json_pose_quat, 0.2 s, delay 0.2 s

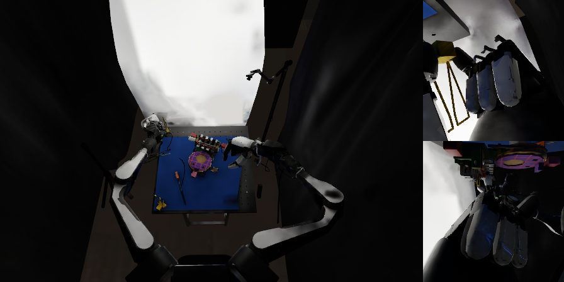R 395 -100 167, -53 83 -19, -85 -52 6, 26, tips 47 100 66, 49 48 71, 27 75 4, 40 74 -11, 54 71 -26. L 655 239 35, 41 -66 -64, 85 53 -1, 19, tips 31 -97 70, 28 -54 73, 13 -73 13, 26 -76 -3, 41 -77 -14. Camera -139 -24 1206, 53 0 -85, 0 -100 0
{"right": {"position": [0.395, -0.100, 0.167], "rotation": [0.289, -0.662, 0.394, 0.568], "gripper": 0.026, "thumb": [0.047, 0.100, 0.066], "index": [0.049, 0.048, 0.071], "middle": [0.027, 0.075, 0.004], "ring": [0.040, 0.074, -0.011], "little": [0.054, 0.071, -0.026]}, "left": {"position": [0.655, 0.239, 0.035], "rotation": [0.373, 0.436, 0.792, -0.209], "gripper": 0.019, "thumb": [0.031, -0.097, 0.070], "index": [0.028, -0.054, 0.073], "middle": [0.013, -0.073, 0.013], "ring": [0.026, -0.076, -0.003], "little": [0.041, -0.077, -0.014]}}

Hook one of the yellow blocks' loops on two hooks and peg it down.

{"right": {"rotation": [0.289, -0.663, 0.393, 0.568], "gripper": 0.031}, "left": {"position": [0.658, 0.245, 0.041], "rotation": [0.380, 0.431, 0.792, -0.207], "gripper": 0.000}}
